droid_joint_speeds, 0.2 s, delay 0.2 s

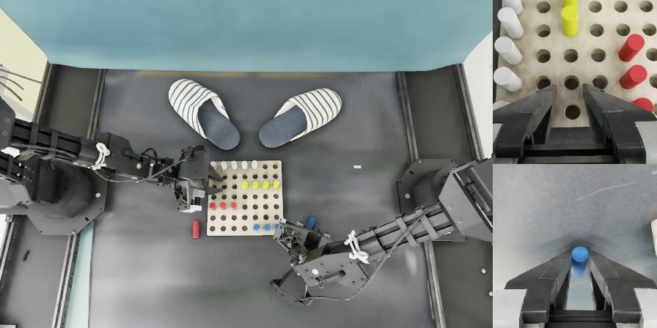R joints 25 22 18 -19 70 -33, -83 -138 17, 41 -16 -90, 39 92 1, 12. L joints 5 5 56 11 -16 -7, 25 88 29, 1 -70 -71, -100 -2 0, 22. Camera -156 2 783, 30 2 -95, 2 -100 -1

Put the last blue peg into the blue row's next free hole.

[-0.24, -0.61, 0.31, 0.63, -0.82, -0.04, 1.00, 0.00, -0.01, -0.02, 0.03, 0.02, -0.02, 0.67]
